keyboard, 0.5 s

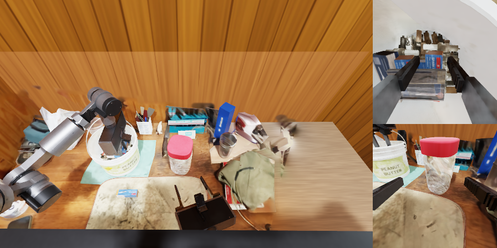R 17 614 267, -32 29 90, 94 1 33, 92. L -267 652 430, 1 100 1, 1 1 -100, 42. Base. Head 0 48. Camera 760, 1 74 67, 100 -1 0

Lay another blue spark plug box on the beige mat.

L> a1 f16 s1 k1 x34
